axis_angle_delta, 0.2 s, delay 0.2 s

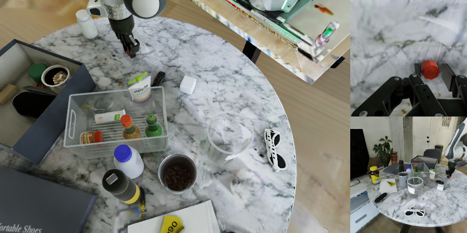R 484 -203 15, 0 0 -100, 6 100 0, 37. Camera 743 343 630, -30 -34 -89, -75 66 0

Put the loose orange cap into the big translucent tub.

position: 0.0 0.0 0.9; rotation: -0.31 0.15 0.94 0.1; gripper: 0.0
